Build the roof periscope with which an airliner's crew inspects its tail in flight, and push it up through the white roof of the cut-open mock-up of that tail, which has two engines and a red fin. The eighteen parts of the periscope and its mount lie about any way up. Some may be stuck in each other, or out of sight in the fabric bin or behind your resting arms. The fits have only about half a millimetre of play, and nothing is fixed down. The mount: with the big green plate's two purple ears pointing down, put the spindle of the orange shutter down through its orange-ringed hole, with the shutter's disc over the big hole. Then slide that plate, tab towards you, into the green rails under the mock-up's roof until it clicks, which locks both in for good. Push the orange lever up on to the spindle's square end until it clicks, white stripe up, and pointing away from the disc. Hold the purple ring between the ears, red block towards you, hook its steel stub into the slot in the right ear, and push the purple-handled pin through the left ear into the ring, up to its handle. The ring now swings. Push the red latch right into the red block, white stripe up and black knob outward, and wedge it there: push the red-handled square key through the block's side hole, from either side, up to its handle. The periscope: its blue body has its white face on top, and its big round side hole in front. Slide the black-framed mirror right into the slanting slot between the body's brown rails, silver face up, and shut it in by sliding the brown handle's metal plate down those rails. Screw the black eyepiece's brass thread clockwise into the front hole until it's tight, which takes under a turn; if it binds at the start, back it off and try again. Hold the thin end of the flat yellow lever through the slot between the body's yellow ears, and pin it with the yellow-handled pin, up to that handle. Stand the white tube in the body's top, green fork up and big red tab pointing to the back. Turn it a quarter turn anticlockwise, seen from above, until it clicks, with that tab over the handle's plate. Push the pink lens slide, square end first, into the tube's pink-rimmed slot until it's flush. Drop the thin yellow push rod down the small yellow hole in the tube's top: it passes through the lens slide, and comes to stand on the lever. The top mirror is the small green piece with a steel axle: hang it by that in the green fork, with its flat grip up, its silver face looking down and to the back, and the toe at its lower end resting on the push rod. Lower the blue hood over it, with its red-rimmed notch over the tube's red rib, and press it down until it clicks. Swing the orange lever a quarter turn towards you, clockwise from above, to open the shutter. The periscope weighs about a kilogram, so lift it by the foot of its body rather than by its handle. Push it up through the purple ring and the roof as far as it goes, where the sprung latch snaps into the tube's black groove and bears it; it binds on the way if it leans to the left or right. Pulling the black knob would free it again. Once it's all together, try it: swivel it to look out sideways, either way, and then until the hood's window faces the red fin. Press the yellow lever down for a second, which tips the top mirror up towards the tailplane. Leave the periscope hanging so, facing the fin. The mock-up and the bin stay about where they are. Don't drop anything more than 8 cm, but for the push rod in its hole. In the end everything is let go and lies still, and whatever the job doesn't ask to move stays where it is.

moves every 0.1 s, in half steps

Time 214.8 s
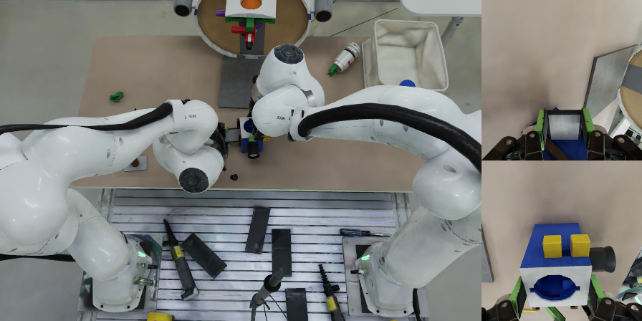C566 R506773398479598498508500400072e597664319 L485782398516570570493430571043e403661310

L516500502
L516500502
L516500502
L516500502
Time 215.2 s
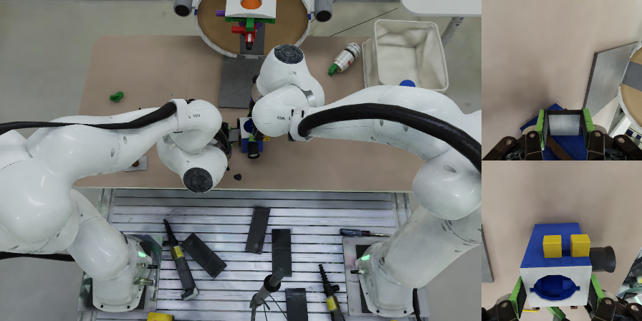C566 R506773398479598498508500400072e597664319 L488782398516570570493430571043e404661311

L518500503
L516500502
L516500502
L510500500
